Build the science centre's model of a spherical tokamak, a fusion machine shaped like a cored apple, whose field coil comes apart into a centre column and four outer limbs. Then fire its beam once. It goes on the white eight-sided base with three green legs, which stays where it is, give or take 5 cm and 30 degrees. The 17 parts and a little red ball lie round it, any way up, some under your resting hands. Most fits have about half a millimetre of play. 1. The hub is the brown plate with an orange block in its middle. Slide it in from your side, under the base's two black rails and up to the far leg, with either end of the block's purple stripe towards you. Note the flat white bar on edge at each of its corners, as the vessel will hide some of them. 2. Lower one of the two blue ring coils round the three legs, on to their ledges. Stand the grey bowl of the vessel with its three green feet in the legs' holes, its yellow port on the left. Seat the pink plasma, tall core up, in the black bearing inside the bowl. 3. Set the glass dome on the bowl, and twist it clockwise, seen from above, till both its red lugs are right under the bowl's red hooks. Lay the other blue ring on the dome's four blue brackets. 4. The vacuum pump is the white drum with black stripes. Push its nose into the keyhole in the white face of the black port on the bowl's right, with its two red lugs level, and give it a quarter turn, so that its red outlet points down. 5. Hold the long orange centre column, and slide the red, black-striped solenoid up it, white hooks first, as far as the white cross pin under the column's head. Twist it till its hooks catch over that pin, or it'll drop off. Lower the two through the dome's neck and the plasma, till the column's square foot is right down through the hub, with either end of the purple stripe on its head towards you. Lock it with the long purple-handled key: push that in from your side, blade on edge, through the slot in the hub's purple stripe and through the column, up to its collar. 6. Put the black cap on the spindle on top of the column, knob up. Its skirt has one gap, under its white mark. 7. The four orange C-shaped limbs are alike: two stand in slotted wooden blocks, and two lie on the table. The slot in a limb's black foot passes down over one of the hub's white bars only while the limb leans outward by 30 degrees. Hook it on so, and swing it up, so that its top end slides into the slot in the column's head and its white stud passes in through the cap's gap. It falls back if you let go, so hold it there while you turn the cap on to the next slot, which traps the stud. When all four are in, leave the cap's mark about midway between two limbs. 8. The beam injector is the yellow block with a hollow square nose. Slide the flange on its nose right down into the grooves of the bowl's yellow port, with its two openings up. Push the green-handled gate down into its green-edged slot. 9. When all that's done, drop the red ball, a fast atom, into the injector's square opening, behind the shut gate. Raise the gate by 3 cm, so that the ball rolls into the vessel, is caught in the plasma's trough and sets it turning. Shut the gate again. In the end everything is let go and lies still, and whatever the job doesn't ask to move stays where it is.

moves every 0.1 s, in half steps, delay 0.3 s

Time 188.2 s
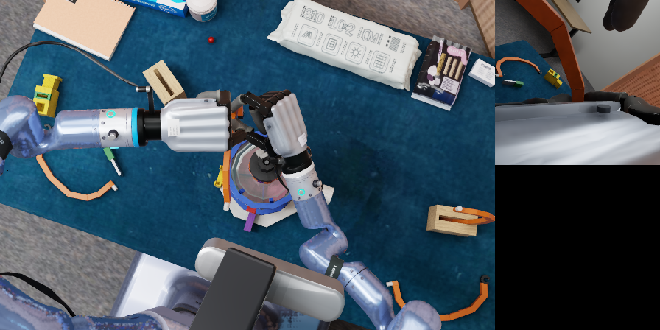C581 R497750320404524518498434575012e572754222 L492729313527593527596478482023e395680261

R497534573461508496492 L498542532506492500500
R495522553471504501492 L501516515
R496514533483504499492 L498506505
R498508513493502498492
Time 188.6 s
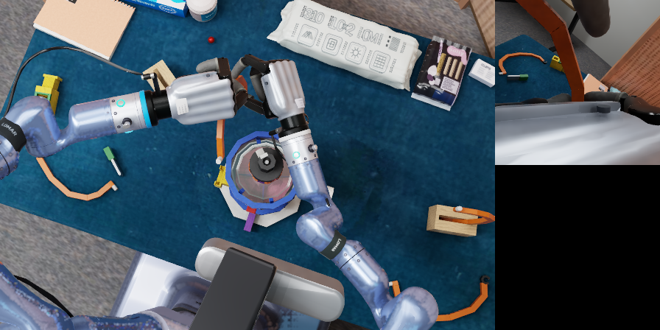C581 R497756334407532516500455590012e569749228 L492738327522587545598481489023e394687266

R499502503
hold
hold
L503512508
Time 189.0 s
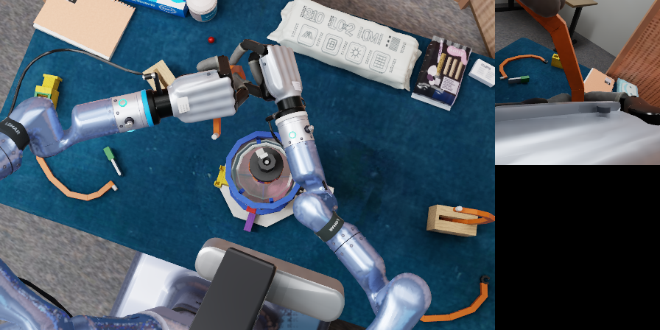C581 R496759340407534514502466594012e566742234 L492739328522586545598481490023e394689268

L506520513
L506524513
L502522512
L499520511
L498516507
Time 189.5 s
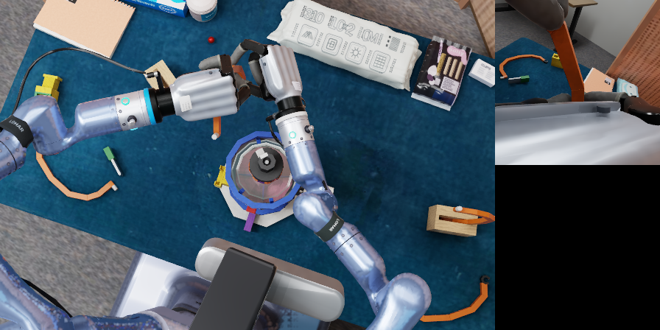C581 R496759340407534514502466594012e566742234 L493741330523586546597480489023e395691269

L499516504
L500518506
L500520506
L500518506
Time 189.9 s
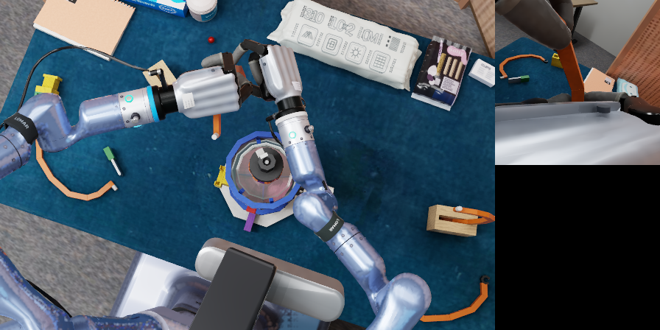C581 R496759340407534514502466594012e566742234 L494743331523586546597480490023e395693271

L499512503
L497508503
L496506501
L496508501
